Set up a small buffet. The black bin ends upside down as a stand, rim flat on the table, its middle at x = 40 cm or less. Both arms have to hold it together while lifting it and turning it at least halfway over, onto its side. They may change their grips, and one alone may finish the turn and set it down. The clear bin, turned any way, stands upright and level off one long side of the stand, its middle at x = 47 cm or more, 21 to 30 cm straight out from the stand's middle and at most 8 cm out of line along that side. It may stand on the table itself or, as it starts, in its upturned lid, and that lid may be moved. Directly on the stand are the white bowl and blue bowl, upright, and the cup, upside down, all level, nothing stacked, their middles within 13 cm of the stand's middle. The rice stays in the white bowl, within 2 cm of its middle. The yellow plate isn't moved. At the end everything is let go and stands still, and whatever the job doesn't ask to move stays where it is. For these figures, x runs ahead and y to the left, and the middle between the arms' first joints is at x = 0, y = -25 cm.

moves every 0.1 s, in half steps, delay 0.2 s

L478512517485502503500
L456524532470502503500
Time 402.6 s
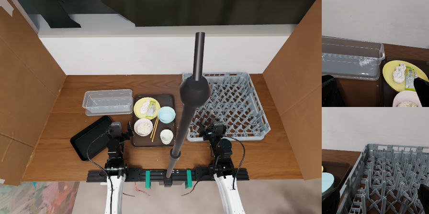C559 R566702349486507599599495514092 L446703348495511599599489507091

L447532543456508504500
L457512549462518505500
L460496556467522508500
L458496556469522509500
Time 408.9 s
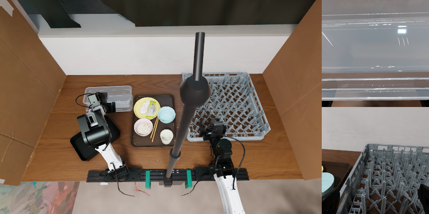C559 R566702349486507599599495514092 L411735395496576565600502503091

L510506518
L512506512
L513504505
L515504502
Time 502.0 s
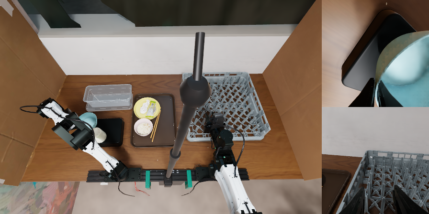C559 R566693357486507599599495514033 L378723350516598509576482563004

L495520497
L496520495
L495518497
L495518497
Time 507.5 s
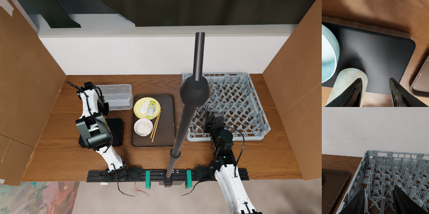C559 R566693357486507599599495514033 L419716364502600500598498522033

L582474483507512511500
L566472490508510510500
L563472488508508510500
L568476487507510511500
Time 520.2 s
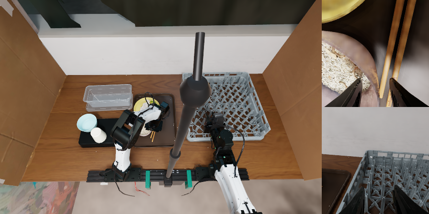C559 R566693357486507599599495514033 L486743354481598502597519484033

hold
L500502500501500498467
L500502500501500498467
L501500498500500500489
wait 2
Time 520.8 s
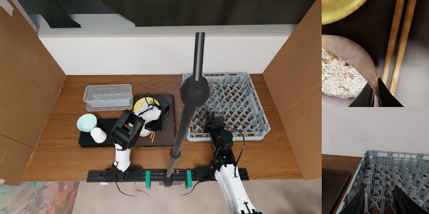C559 R566693357486507599599495514033 L486743354481598503597519484004

hold
L499464497
L499426497
L502394504
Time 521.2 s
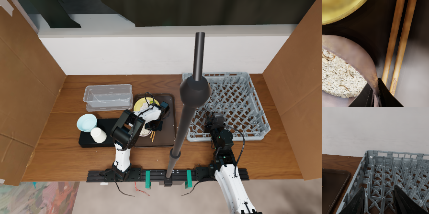C559 R566693357486507599599495514033 L486743354481598503597519484004

L517368526513498489496
L499374534517498487496
L474392529516498489496
L442428524512496491496
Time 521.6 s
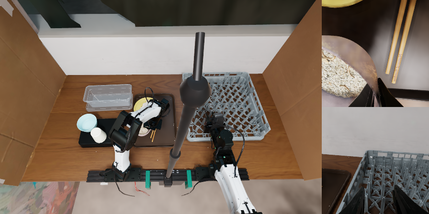C559 R566693357486507599599495514033 L484732352478597497596521483004

L426450524511498493496
L418466521509500496496
L438476510505502499496
L438480510505504499496
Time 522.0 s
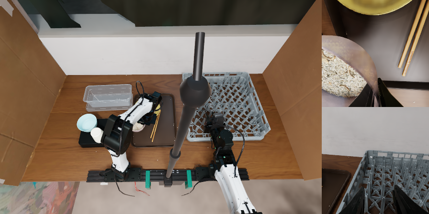C559 R566693357486507599599495514033 L475723355481598499598519488004

L430480512508504498496
L413478514508502498496
L433478511509502501496
L434480510509504501496
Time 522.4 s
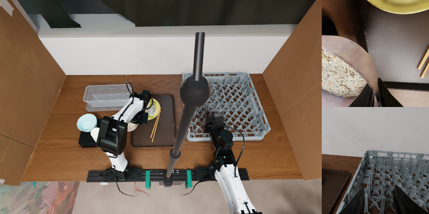C559 R566693357486507599599495514033 L464724356482598497598518490004

L427480510509504501496
L410480512509502501496
L431478510508504502496
L437486509508506502496
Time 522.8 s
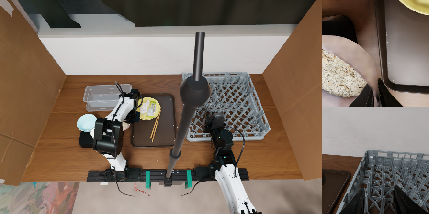C559 R566693357486507599599495514033 L453724357483599498598517492004

L441494509508504502496
L442496508506502501496
L461504503505504503496
L479514504505506503496
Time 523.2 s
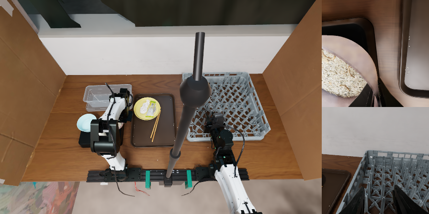C559 R566693357486507599599495514033 L442725359484599499598516493004

L488518500
L487512499
L488510500
L488510500
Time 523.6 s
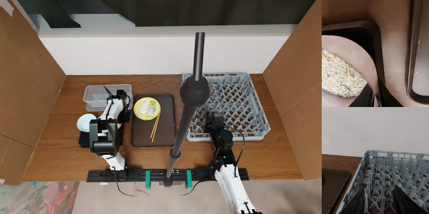C559 R566693357486507599599495514033 L440728359484599501598516491004

L490512501
L489512498
L490508501
L490506501
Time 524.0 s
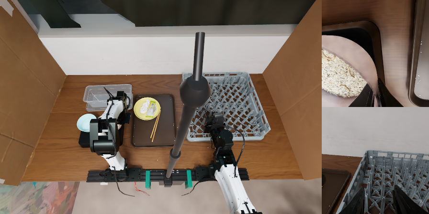C559 R566693357486507599599495514033 L440731359484599501598516491004

L490506501
L490502501
L491502499
L491502499
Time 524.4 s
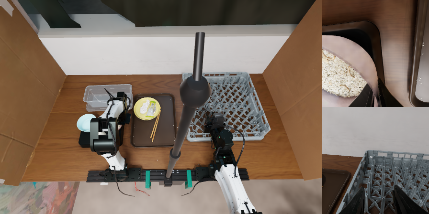C559 R566693357486507599599495514033 L440732359484599501598517491004

L491502499
L491502499
L492502498
L491502499
L494502499
L494502499
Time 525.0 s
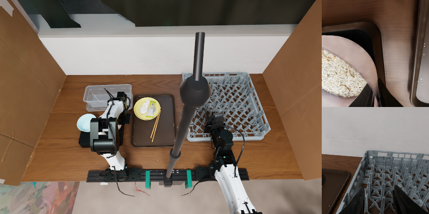C559 R566693357486507599599495514033 L439732359483599501598517491004

L494502499
R500500500500500500540 L494500499500498500540
R500500500500500500540 L494498499500498500540
R500500500500500500537 L495496497500498500540
R500500500500500500519 L497492498500500500540
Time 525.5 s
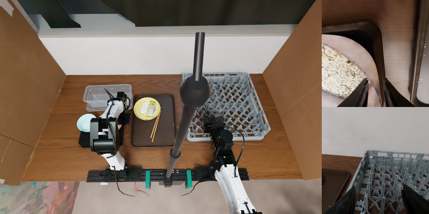C559 R566693357486507599599495514063 L439733359483599502598517491030

R500500500500500500509 L499462497500500500540
L501432498500500500521
L501426510504500500505
L507410523519498500500
